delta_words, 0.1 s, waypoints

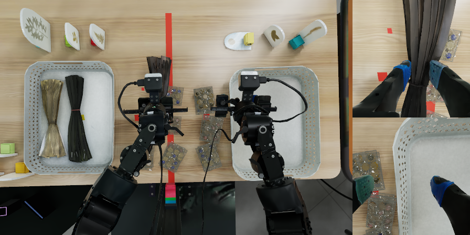R 182 757 55, 0 91 40, 100 0 -1, 68. L -43 779 46, -1 93 36, 100 -1 4, 22. Camera 855, 1 100 0, 100 -1 0

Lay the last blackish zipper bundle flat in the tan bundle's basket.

R near 1 tipaway 0 open 2 L left 26 up 34 near 2 tipaway 1 close 22
